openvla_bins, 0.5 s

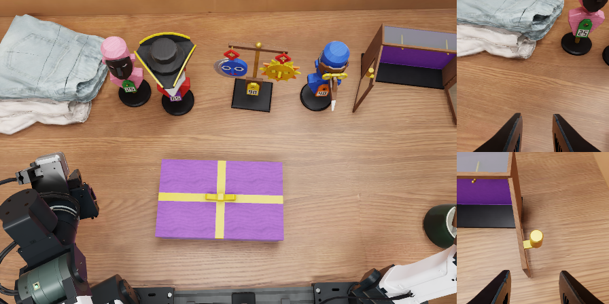R 579 -111 789, 8 -46 88, 99 12 -3, 33. L -294 46 719, -17 -57 80, 98 -21 6, 22. Camera 899, 0 -33 -94

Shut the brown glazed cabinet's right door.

128 128 128 128 128 128 96 128 128 128 128 128 128 61
